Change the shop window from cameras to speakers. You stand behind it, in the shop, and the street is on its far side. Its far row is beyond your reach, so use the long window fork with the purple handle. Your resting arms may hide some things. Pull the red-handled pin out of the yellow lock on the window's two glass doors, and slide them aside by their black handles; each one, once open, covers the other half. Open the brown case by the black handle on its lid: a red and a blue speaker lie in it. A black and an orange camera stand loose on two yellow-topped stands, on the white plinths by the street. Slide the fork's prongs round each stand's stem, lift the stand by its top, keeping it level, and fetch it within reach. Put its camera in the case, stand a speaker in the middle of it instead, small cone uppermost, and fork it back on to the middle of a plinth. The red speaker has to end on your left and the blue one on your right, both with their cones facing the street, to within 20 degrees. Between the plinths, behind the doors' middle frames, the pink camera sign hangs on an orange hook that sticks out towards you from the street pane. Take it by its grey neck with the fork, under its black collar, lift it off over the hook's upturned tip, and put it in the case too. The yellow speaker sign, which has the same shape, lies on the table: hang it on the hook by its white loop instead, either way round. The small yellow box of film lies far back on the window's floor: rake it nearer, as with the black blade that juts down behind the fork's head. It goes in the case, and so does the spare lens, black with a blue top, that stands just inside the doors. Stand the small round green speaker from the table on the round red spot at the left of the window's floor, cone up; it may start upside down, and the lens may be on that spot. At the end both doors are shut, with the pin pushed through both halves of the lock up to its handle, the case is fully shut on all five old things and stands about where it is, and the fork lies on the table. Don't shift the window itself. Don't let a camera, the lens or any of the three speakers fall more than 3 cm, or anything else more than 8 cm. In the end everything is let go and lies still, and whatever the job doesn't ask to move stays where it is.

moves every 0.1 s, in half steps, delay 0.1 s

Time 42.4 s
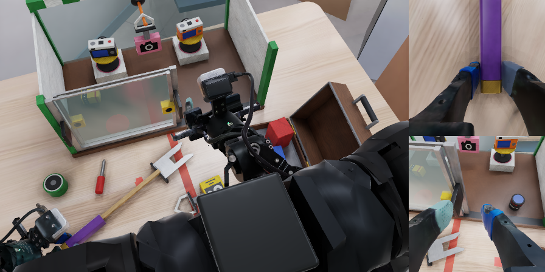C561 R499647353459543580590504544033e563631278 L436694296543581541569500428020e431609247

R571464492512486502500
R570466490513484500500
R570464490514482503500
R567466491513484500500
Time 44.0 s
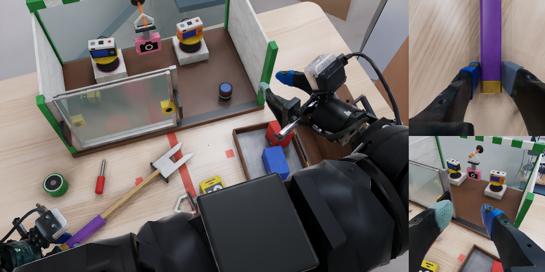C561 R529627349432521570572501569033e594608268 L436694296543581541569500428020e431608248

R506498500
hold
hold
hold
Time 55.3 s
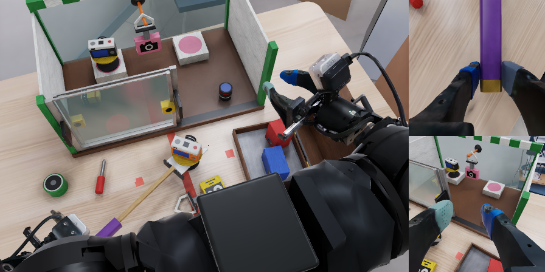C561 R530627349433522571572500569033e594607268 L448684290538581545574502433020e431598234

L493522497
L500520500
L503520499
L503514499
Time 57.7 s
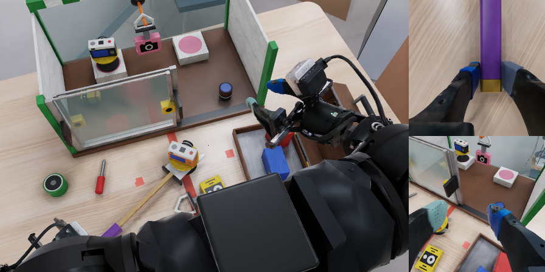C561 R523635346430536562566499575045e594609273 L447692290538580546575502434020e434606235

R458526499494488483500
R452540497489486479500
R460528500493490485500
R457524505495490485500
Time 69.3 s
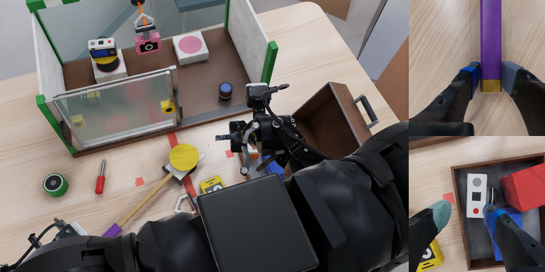C561 R526677347493590543599502511042e561632281 L447692290538580546575502434020e434606235

R528486466468490499513
R534492477471492498500
R545500489470494495500
R543502499470494493500
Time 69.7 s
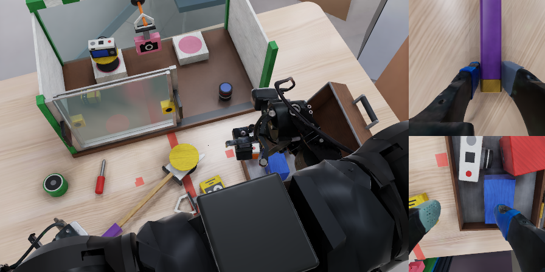C561 R531675338492598519598505518059e564631284 L447692290538580546575502434020e434606235

R531502507483496494500e557474560
R541502515486494486500
R533506508478498490500
R532504512483498489500
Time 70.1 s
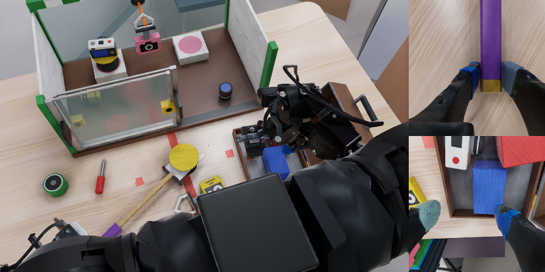C561 R536676337493600500598507521059e573627294 L447692290538580546575502434020e434606235

R527504514487500489500
R519508507483500489500
R516504508488500491500
R512504513495500492500
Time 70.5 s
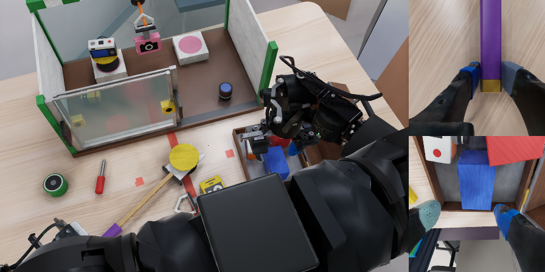C561 R539678337499599487598504521059e576622304 L447692290538580546575502434020e434606235

R509510505494502493500
R506514500491502495500
R502508501495500496500e503486520
Re505486515
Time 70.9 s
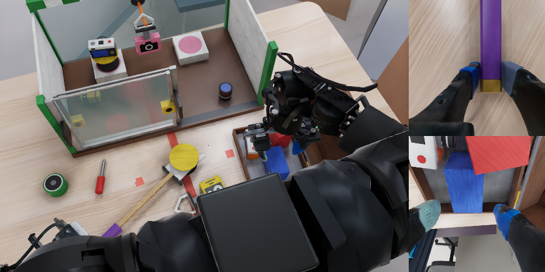C561 R541680337502598482598501521059e576620307 L447692290538580546575502434020e434606235

R508498507
R508498507
R505500504
R503500503
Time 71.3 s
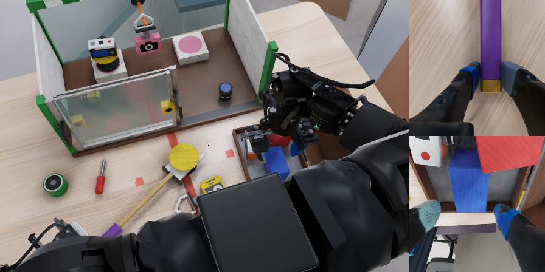C561 R540680337503598481598501522059e576619309 L447692290538580546575502434020e434606235

hold
hold
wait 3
R502518501
R502534501
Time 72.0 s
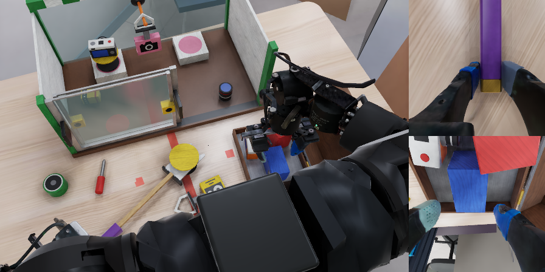C561 R541680338503598483598501521059e576619309 L447692290538580546575502434020e434606235

R501536496
R496530492
R498526493
R496522492e500496506
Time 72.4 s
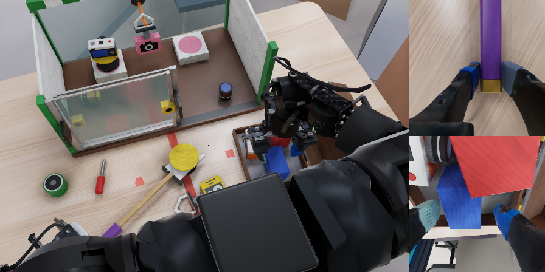C561 R542686339503599484598500520059e574620308 L447692290538580546575502434020e434606235

R497518490e502494507
R501514496
R503514503
R501516498
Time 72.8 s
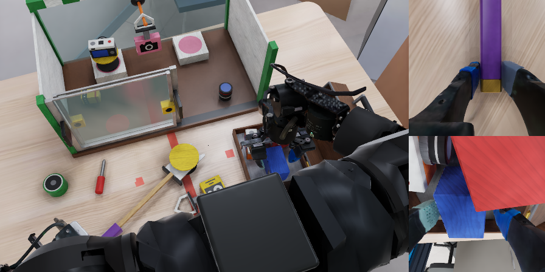C561 R542690338504598483598500520059e574620309 L447692290538580546575502434020e434606235

R497510497
R495504496
R495502496499498502468
R495502496499498502468
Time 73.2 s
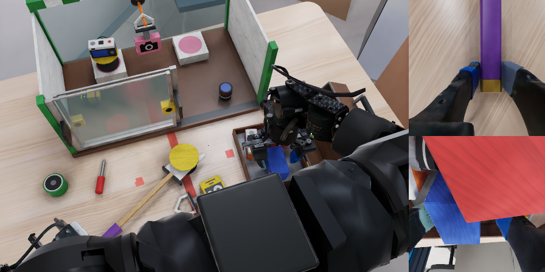C561 R542691338504598483598499520053e573620309 L447692290538580546575502434020e434606235

R496502494499498502481
R497502497499498502490
R498500499499500502490
R498500499500500500490
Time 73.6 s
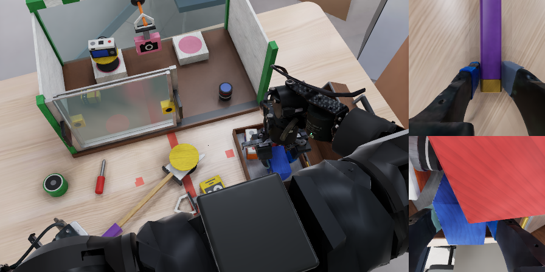C561 R542691338504599483598500521039e573620309 L447692290538580546575502434020e434606235

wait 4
R501478498
R501458498
R511454500506498502490
R520458499507498503490
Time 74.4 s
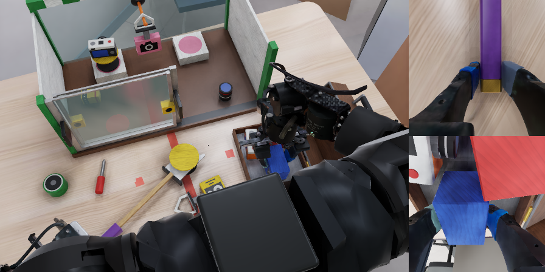C561 R540686337502599483597502522039e575619309 L447692290538580546575502434020e434606235

R524464488509498505490
R522468481511496506490
R514474475514494507490e550470476
R502478471517492511490e547470473
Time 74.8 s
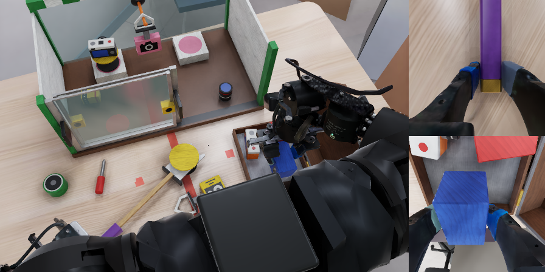C561 R542679335496600491597506525039e583616305 L447692290538580546575502434020e434606235

R498484476517490511490
R493490478515490510490
R480492490520488514490
R468494494523486517490
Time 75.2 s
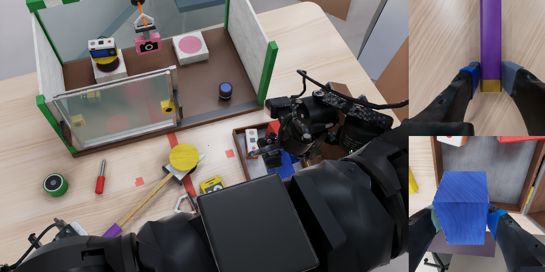C561 R539676332487599504594511532039e589612300 L447692290538580546575502434020e434606235

R462496499527484519490e505510463
R459496502527484519490e501514462
R454498498524486522490
R453496500526484522490
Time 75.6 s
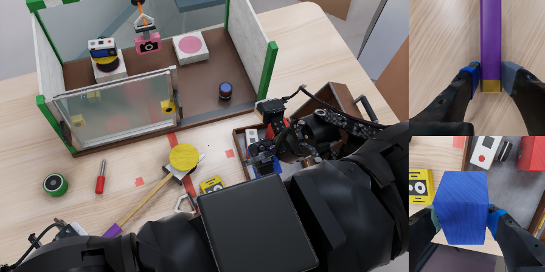C561 R531675333472593522588516545039e590614295 L447692290538580546575502434020e434606235

R454496504528484521490
R452496503526484521490
R452498501525484520490
R456498505526484521490
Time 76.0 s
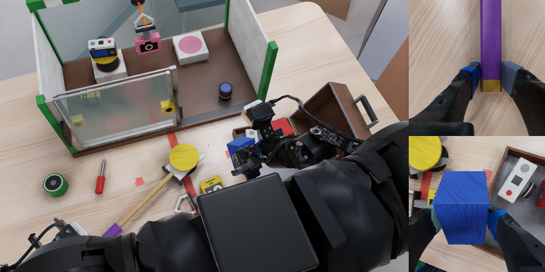C561 R520673336454581537579518558039e589616291 L447692290538580546575502434020e434606235

R456496505526484521490
R456498505526484521490
R453496506526484521490
R453496506526484521490
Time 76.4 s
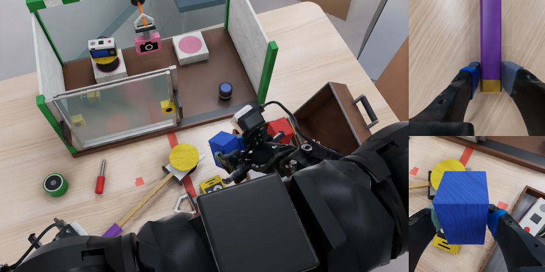C561 R511672337438564545569517571039e586619289 L447692290538580546575502434020e434606235

R452494510528484521490
R451496512529486519490
R451498512527486519490
R451498512525484520490
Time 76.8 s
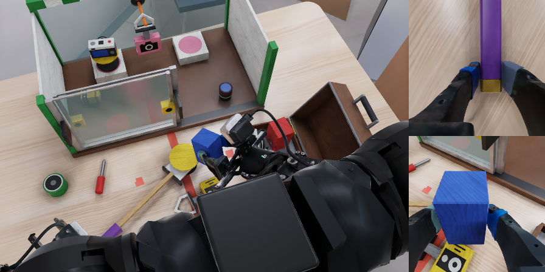C561 R501671339425544549558511580039e582623289 L447692290538580546575502434020e434606235

R469498510517490513490
R475500510515494510490
R476502508515492510490
R476506506514492509490
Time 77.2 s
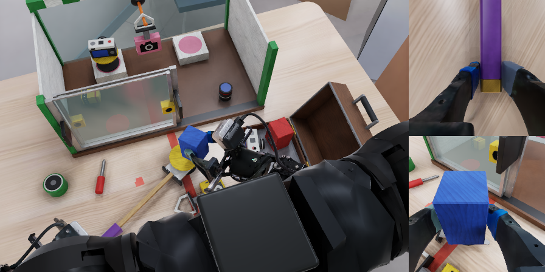C561 R495671340417529548552505586039e576626291 L447692290538580546575502434020e434606235

R479502509512494509490
R485506507507496505490
R487508506507496503490
R489510502507496503490
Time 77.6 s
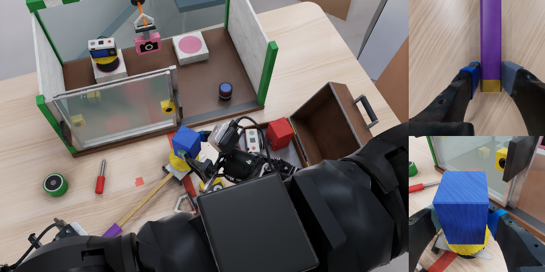C561 R491672341414521547548502588039e571628292 L447692290538580546575502434020e434606235

R490512503505496504490
R492508504503496503490
R496504505
R497500503
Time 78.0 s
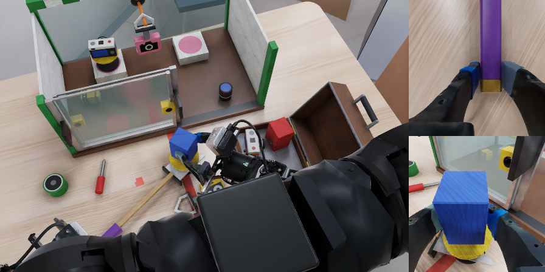C561 R489674341413518546547501589039e568629293 L447692290538580546575502434020e434606235

hold
hold
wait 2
R502506501
R502512501
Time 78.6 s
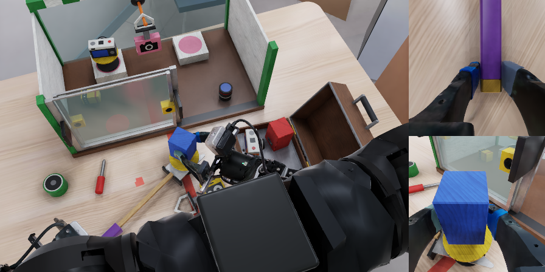C561 R489674342413518545546500589039e567629294 L447692290538580546575502434020e434606235

R501516498
R498510499
R498510499
R498510499
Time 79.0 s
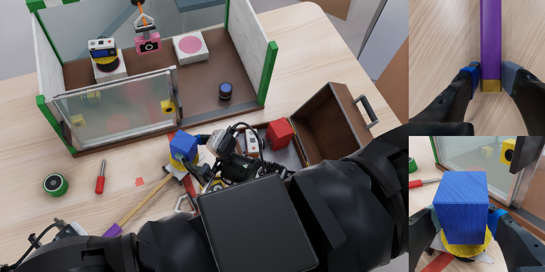C561 R489676341413518545546500589039e566630294 L447692290538580546575502434020e434606235

R498512499
R498508499
hold
hold
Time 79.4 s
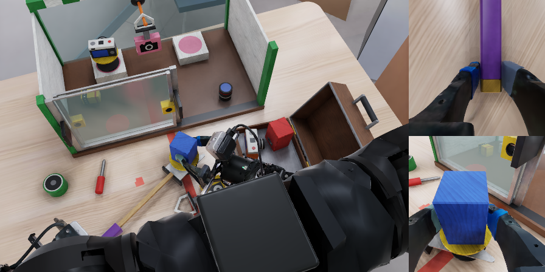C561 R489678341413518545546500589039e564630294 L447692290538580546575502434020e434606235

hold
hold
R500500500499500497516
R500500500499500497516
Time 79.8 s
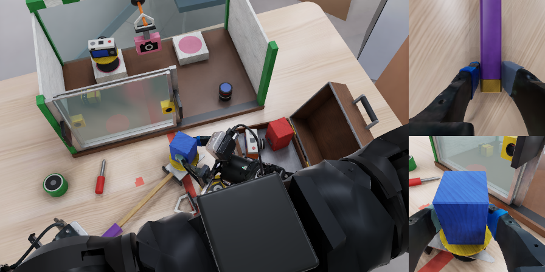C561 R489678341413518545546500589041e564630294 L447692290538580545575502434020e434606235

R502500501500500500511
hold
hold
hold
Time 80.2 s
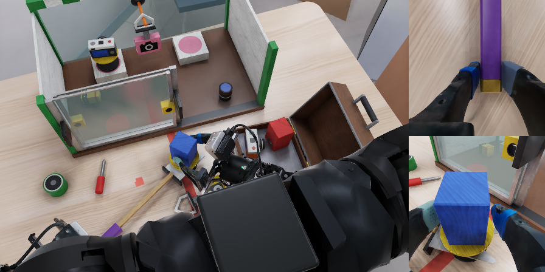C561 R489678341413518545546500589054e565630294 L447692290538580545575502434020e434606235

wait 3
R516480491
R534460483
R546456479
R552464481
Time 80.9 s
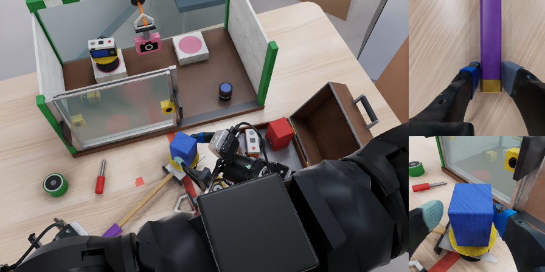C561 R491672339411517543544501590054e570628293 L447692290538580545575502434020e434606235

R545466489499504497500 L500490500
R541468498499506497500 L500478500
R544456508501510498500 L503470499
R551448513501512498500 L502466501
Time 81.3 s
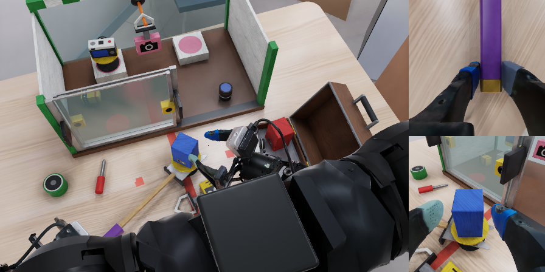C561 R499665337413518546547501588054e581623290 L448690289539580544574500433020e433604235

R541460509501508498500 L503472503
R541460509500508496500 L510476508
R544452514500512496500 L516476508
R549442518501514498500 L518472509e487474506
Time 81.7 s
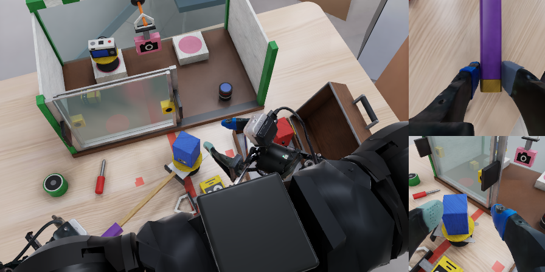C561 R507655340417518552553501585054e589617289 L449686289539581544574500433020e431600234

R535464509499508497500 L512480509e489480507
R535466509500508496500 L525480514500500500490
R544454514500512496500e530456494 L539474521500496500490
R547444518501512498500e533444497 L553464529
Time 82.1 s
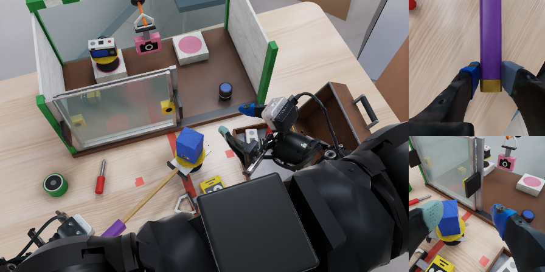C561 R514646343421519558560501580054e595609289 L452682290537582543575501434020e430596235

R533466508499508497500 L538476518
R532468506500506496500 L538476525501496496490
R540454513499510497500 L544474536501490498490
R546444515501512496500 L556466544505490498490
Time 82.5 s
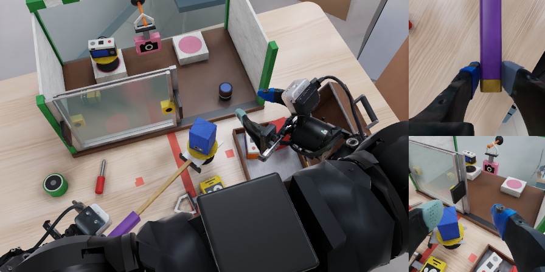C561 R522637346426520564566502575054e600599290 L459678293536583542577499436020e429596235

R526472503500504494500 L541472534508496496490
R515486495496500494500 L537472537505494498490
R522480504497506497500 L542470548503488499490
R519478501e508474479 L554462554506488496490
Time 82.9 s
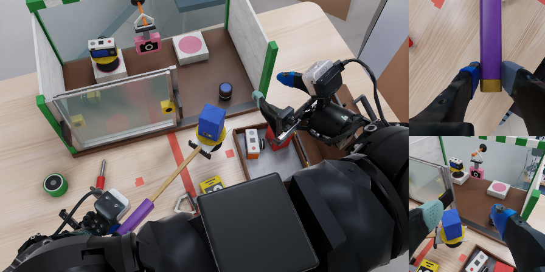C561 R528628349431519570571501571054e603587294 L467675298533583544580500440020e431600235

R512502490493500495500e508502462 L550466559508488496490
R513506494494506500500 L547472562505486498490
R503504497 L546472560505488498490
L543478561505486498490
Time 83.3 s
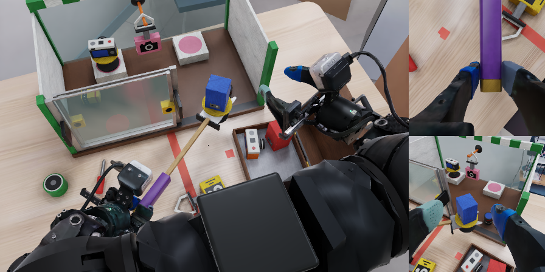C561 R530627349432521570572500570054e604585291 L475670309529583549586500449020e436611239

Re500514483 L544486566505484498490e547566539
Re501516479 L540490564505486498490e548560542
R501494503 L539494562504484500490
L537496567504482501490
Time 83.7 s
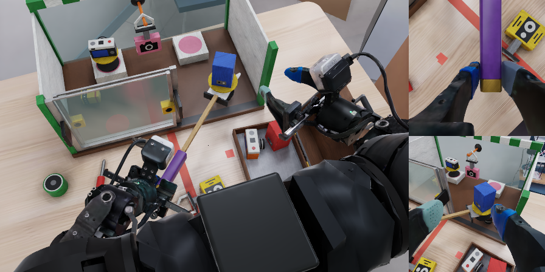C561 R530627349432522570572501569054e604586289 L484669320524582552591500458020e444622246

L539494562504484500490
L542498558504482500490
L543502561504476500490
Re499512487 L543500557504478500490
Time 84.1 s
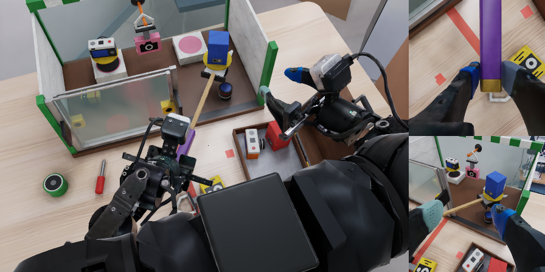C561 R530627349432522570572501569054e604586288 L491669332515581556596502472020e454630256

Re499512487 L533502559503476499490
R501498503 L524506562502474501490
L516504553504480501490
L508506546504482501490
